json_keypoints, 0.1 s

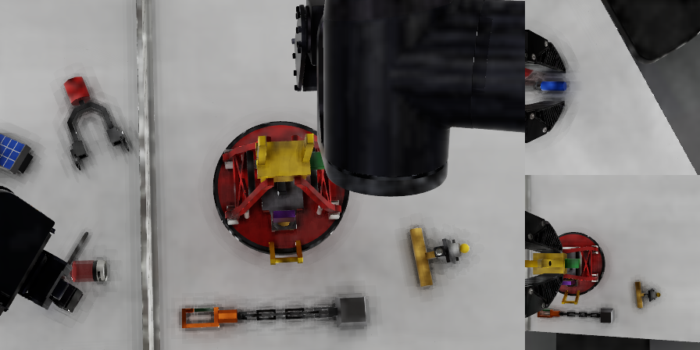R 448 -83 284, 1 1 -100, -100 3 -1, 25. L 352 265 13, -4 3 -100, 53 85 1, 33. Camera 203 11 1071, 25 -2 -97, -8 -100 0
{"right": {"points": [447.2, -84.0, 404.4, 470.8, -83.7, 284.6, 426.2, -82.5, 284.1]}, "left": {"points": [356.4, 261.9, 132.8, 366.1, 288.0, 13.1, 337.7, 242.9, 12.8]}}

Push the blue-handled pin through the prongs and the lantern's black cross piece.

{"right": {"points": [446.9, -84.0, 404.2, 470.7, -83.8, 284.5, 425.8, -82.6, 284.0]}, "left": {"points": [356.3, 263.2, 132.0, 356.9, 273.6, 12.1, 346.2, 256.7, 12.2]}}
